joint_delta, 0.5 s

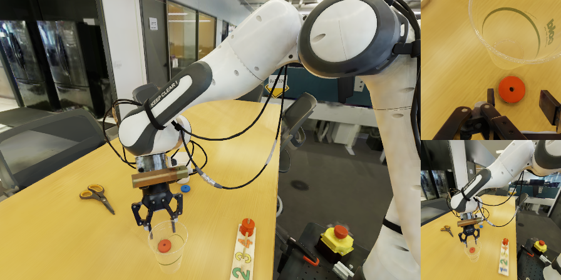R joints 5 28 13 -108 14 113 34, 478 229 44, -46 21 -86, 42 91 0, 54. Camera 118 447 532, 60 -67 -44, -73 -68 4

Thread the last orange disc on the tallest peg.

R506507501480503527496501
